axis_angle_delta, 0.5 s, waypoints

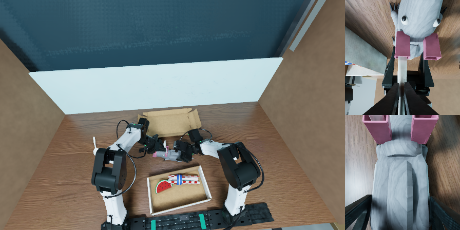R 339 -43 34, 16 64 -75, 97 -25 -1, 62. L 340 41 115, -14 -72 -68, 99 -16 -2, 7. Camera -45 9 872, 65 -4 -76, -8 -100 -2

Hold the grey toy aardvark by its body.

right position: 0.3 0.2 0.4; rotation: -0.46 0.89 0.02 0.8; gripper: 2.1
left position: 0.0 0.1 0.8; rotation: 0.34 -0.94 -0.02 1.6; gripper: 2.6
